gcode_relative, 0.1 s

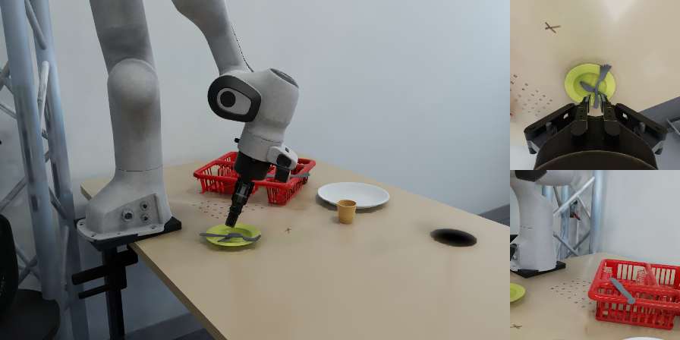R 120 -217 64, -25 23 -94, -67 -75 -1, 21. Camera -446 -1062 480, 57 77 -29, 80 -60 0

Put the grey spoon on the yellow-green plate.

G91 G1 X12.1 Y0.1 Z8.5 A0.1 B0.1 C0.2 S33.0
